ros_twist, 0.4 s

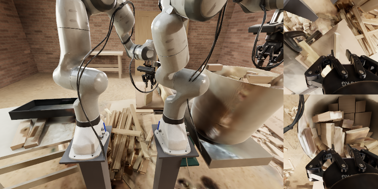R -8 -620 407, 0 0 -100, 100 -7 0, 42. L 360 -141 150, 0 0 -100, 63 78 0, 43. Camera -531 2 533, 89 -8 -45, -8 -100 3

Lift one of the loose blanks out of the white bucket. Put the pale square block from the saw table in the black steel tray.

right_twist: {linear: {x: -0.001, y: 0.001, z: -0.096}, angular: {x: 0.00, y: 0.00, z: -0.02}}
right_gripper: {position: 0.042}
left_twist: {linear: {x: 0.001, y: 0.000, z: -0.119}, angular: {x: 0.00, y: 0.00, z: 0.00}}
left_gripper: {position: 0.044}
